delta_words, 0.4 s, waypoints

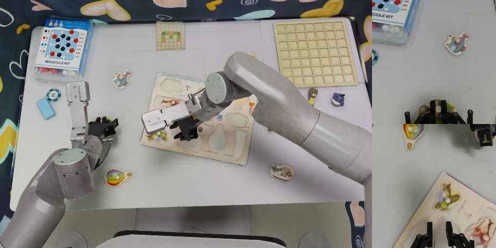R -33 786 208, -45 88 -12, -37 -6 93, 21. L -234 792 235, -6 76 64, 100 -1 10, 8. Camera 839, -1 96 28, 100 1 0

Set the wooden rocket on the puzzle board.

R right 77 up 19 away 9 tipaway 5 ccw 26 tipright 9 open 1 L right 147 up 27 away 7 tipaway 2 cw 7 tipright 3 close 8
